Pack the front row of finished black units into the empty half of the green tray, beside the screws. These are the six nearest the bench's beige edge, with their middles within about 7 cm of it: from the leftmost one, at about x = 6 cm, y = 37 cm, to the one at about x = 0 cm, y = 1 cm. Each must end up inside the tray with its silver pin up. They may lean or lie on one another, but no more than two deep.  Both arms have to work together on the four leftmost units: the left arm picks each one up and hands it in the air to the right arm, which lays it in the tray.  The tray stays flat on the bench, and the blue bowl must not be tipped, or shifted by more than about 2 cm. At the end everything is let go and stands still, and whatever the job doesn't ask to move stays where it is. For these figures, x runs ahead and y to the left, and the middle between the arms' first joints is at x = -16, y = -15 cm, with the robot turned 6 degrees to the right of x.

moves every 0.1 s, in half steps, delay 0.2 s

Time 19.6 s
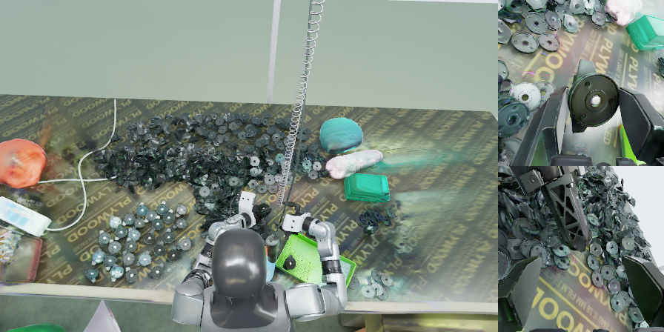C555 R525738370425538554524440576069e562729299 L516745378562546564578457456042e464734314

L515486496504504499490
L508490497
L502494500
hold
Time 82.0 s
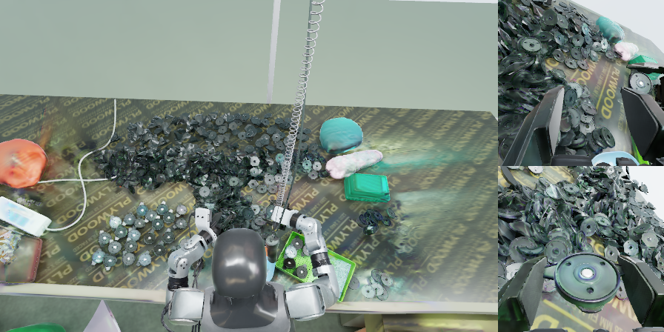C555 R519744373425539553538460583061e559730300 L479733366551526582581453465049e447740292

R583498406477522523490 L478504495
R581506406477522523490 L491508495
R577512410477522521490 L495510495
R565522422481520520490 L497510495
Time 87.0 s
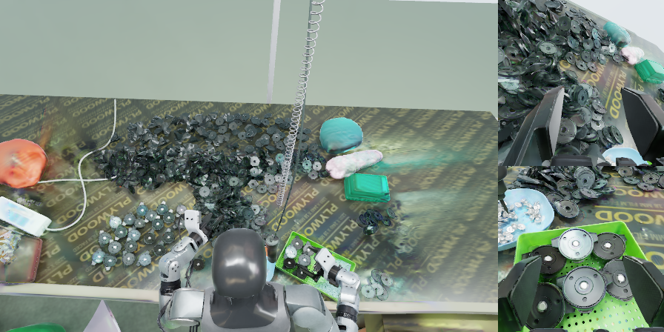C555 R548754337429537560565501576069e562726269 L474733365550526583581453466049e444739290

R551422479518504517500
R538452485511504510500e520470489
R528470490505504505500e520470489
R513486496
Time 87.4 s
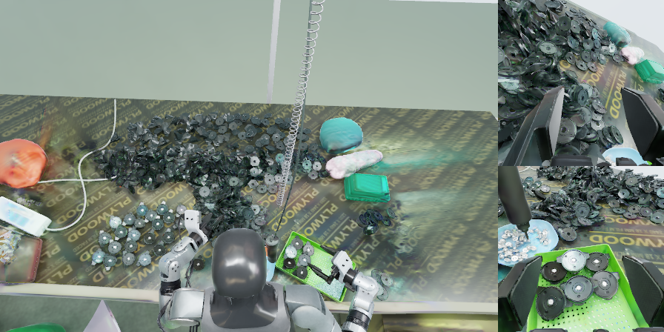C555 R555742334426524563565501576069e564722266 L474733365550526583581453466049e444739290

R508494499
R506498499
R508500499
R506500499
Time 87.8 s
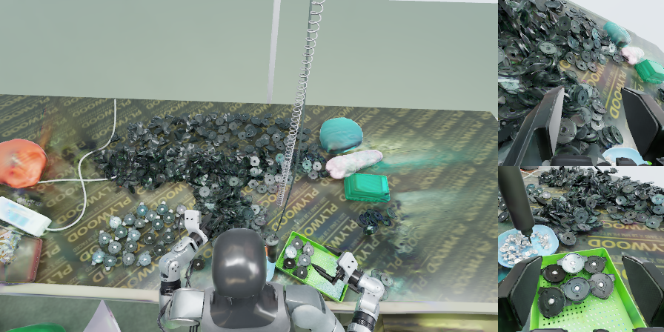C555 R556739333425522563565501576069e566719265 L474733365550526583581453466049e444739290

R506500499
R506500499
R504500501
hold
hold
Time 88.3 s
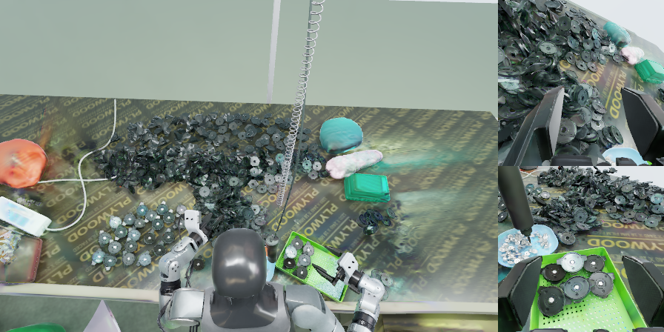C555 R557739333426522564565502576069e566719265 L474733365550526583581453466049e444739290

hold
hold
hold
hold
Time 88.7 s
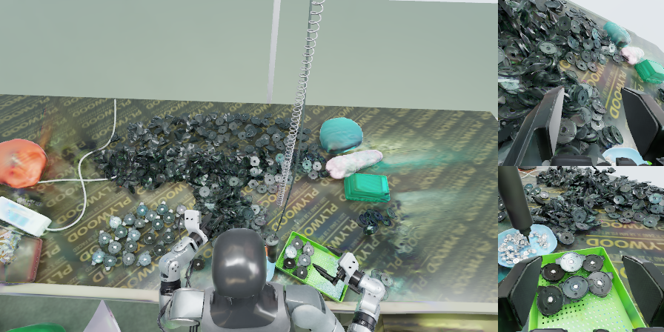C555 R557739333426522564566501575069e566719265 L474733365550526583581453466049e444739290

hold
hold
hold
hold
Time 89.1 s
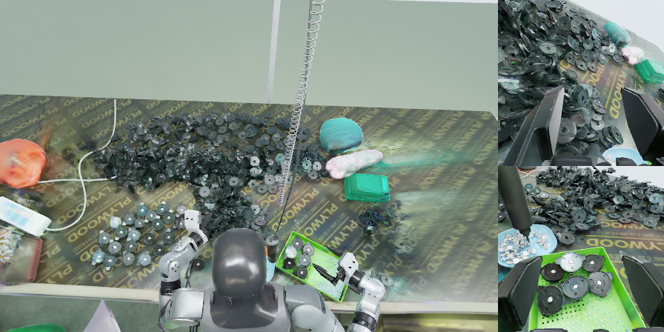C555 R557739333426522564566501575069e566719265 L474733365550526583581453466049e444739290

hold
hold
hold
hold
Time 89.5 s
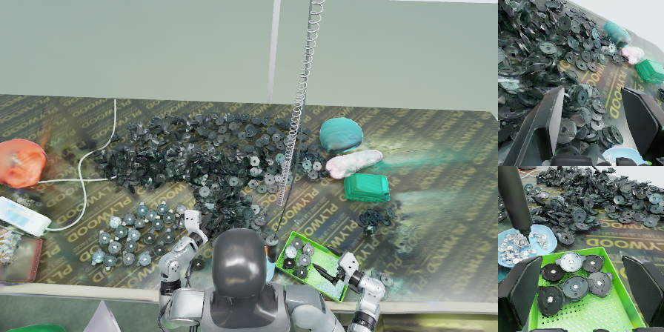C555 R557739333426522564566501575069e566719265 L474733365550526583581453466049e444739290

done
